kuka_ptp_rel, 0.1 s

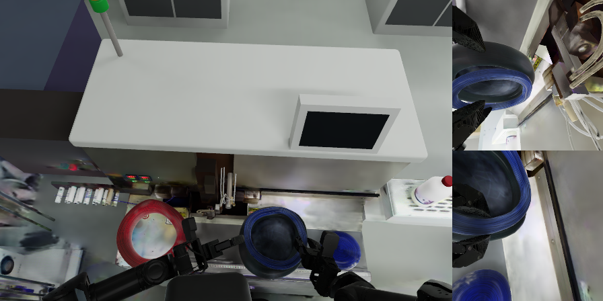R joints -56 -84 122 -125 -92 -27 -35, 325 -335 132, 65 3 -76, -18 -97 -19, 32. L joints -22 42 -69 -114 109 2 24, 325 -88 160, 37 -74 -56, 4 -59 81, 80. Camera 75 -40 1342, 47 -1 -88, -2 -100 -1

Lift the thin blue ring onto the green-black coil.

R: PTP_REL {A1 0.11, A2 0.35, A3 0.04, A4 0.13, A5 0.04, A6 -0.29, A7 -0.18}
R: GRIP(0.0)
L: GRIP(79.9)
